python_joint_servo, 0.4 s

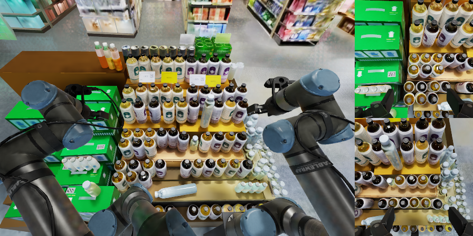R joints -72 -59 -106 -81 85 17, 391 -347 728, 44 2 -90, 0 -100 -3, 88. L joints -45 -55 -110 -85 72 40, 377 371 705, 47 -1 -88, 2 -100 3, 88. Camera -76 28 1259, 64 -2 -77, -1 -100 2
right.servo_j([-1.256, -1.025, -1.852, -1.411, 1.478, 0.290])
right.gripper.move(0.088)
left.servo_j([-0.793, -0.955, -1.928, -1.484, 1.249, 0.691])
left.gripper.move(0.088)

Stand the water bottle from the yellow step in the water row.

right.servo_j([-1.263, -1.403, -1.483, -1.596, 1.547, 0.377])
